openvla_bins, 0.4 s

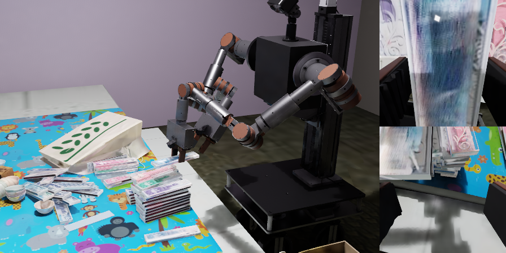R 34 89 1921, -55 84 -5, -53 -30 79, 66. L -49 126 1837, -9 95 29, -53 -29 79, 50. Camera 946, 0 -94 -34

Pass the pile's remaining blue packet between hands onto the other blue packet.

52 123 177 129 144 133 239 128 157 56 128 145 134 152
